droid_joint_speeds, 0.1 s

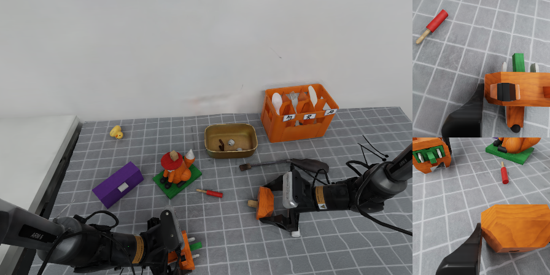R joints 9 122 -35 -74 -52 6, 282 -98 30, 18 80 -58, 98 -22 0, 82. L joints -21 98 -11 58 -32 -14, 167 120 32, 17 -55 -82, -96 -30 1, 82. Camera 11 42 616, 66 2 -75, -1 -100 -3

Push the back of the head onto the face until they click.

[0.01, 0.04, -0.02, -0.01, 0.01, 0.01, 0.60, 0.00, 0.02, 0.01, -0.05, -0.02, 0.08, 0.59]
